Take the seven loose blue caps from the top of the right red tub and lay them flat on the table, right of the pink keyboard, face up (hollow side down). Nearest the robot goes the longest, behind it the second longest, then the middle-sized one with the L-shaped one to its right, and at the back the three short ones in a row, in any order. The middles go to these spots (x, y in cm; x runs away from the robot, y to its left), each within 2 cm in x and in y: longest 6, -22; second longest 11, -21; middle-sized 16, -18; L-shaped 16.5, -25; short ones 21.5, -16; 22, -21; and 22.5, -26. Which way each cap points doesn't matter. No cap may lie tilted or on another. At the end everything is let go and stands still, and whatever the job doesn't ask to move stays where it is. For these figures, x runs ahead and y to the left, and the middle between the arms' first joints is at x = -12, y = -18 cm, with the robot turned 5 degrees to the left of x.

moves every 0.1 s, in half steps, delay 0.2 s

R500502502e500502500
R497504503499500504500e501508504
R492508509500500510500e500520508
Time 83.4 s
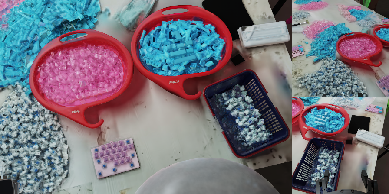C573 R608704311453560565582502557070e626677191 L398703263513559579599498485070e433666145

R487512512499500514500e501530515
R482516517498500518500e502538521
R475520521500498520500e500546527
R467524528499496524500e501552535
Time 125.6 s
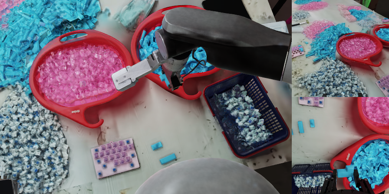C573 R513706327497600506461493592037e586620296 L398703263513559579599498485070e433666145

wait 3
R506518499500498498500e501506504
R516564493501494496500e504530517
R531622480500490492500e509562535
R542666456498488491500e515590542
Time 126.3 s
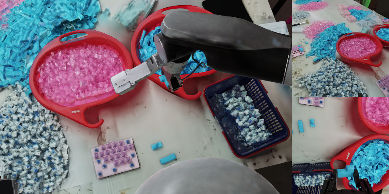C573 R514711327498600508459492591037e587623297 L398703263513559579599498485070e433666145

R545688426495482493500e520610541
R544686399493480496500e525620534
R538666379491480502500e528618522
R529634375491480504500e527606510
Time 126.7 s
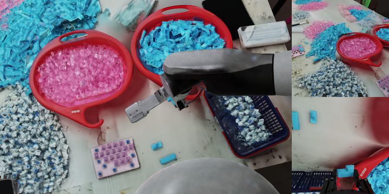C573 R522745317501599510449492585036e590639303 L398703263513559579599498485070e433666145

R520594390490484506500e522584503
R512554425493492505500e516554499
R507524467e509524498
R502508490
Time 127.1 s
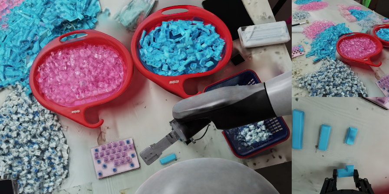C573 R526764297496600506440493580036e594655306 L398703263513559579599498485070e433666145

hold
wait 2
R500506500
R500510500
R500510500
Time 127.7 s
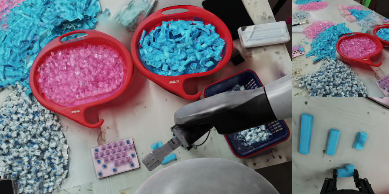C573 R526766296496600505440493580036e594658305 L398703263513559579599498485070e433666145

R500510498
R500506498500500500514
R500502498500500500510
R500500500500500500506
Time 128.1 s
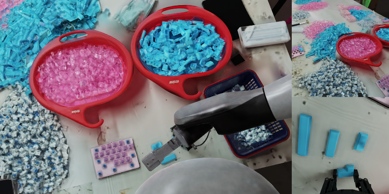C573 R526767296496600505440493580039e594659306 L398703263513559579599498485070e433666145

hold
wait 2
R500488500
R500476500
R500450502500500500495e505454497
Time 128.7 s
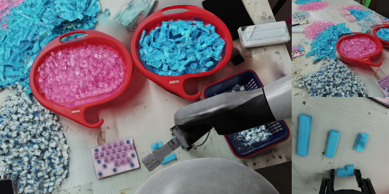C573 R526767296496600505440493580046e594657305 L398703263513559579599498485070e433666145

R500430502500500500495e508440493
R492428527504498501494
R488436547504500501494
R480438575500514500494
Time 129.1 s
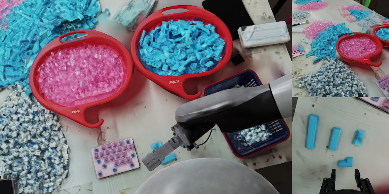C573 R526755296496600504439494579041e595650305 L398703263513559579599498485070e433666145

R476436595498526500494
R471436604500532500494
R472436602498532500494
R472436600498530500494e461462500
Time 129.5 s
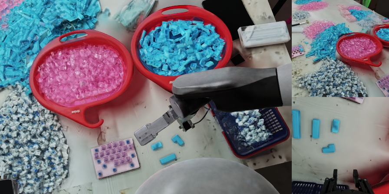C573 R522744312498600503452497588032e593642304 L398703263513559579599498485070e433666145

R472434600498530500500e453462500
R474434601498530498500
R472436600498532498500
R481462559500518498500
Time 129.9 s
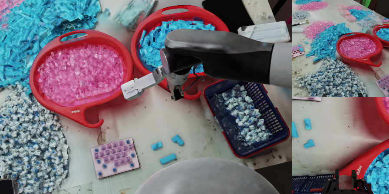C573 R517731332499600499473500596027e586636304 L398703263513559579599498485070e433666145

R493486521
hold
hold
hold
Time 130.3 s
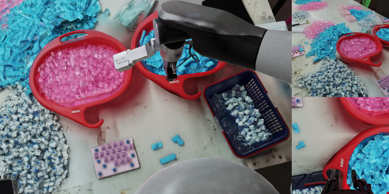C573 R515726339500600500480500598027e580635304 L398703263513559579599498485070e433666145

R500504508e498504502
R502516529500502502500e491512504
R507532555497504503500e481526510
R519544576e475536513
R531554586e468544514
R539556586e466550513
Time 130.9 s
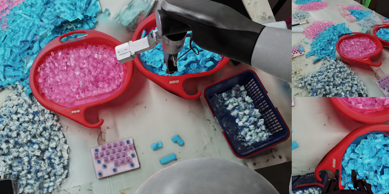C573 R516731350498600499481501598027e577639306 L398703263513559579599498485070e433666145

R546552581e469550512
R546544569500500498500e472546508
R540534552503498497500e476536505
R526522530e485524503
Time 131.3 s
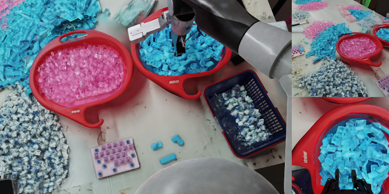C573 R525740367498600499481500598027e572646308 L398703263513559579599498485070e433666145

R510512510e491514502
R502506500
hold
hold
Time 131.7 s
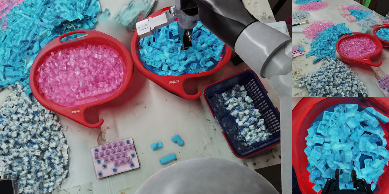C573 R528742371499600500481500598027e569650308 L398703263513559579599498485070e433666145

hold
R484502501e482508500
R455502501500496498500e455518499
R445502498500494500500e449520497
R464502496e470514498
R492502500
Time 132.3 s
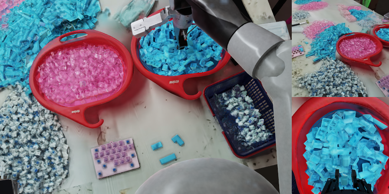C573 R521742371500600500478500598027e566652308 L398703263513559579599498485070e433666145

hold
hold
hold
hold
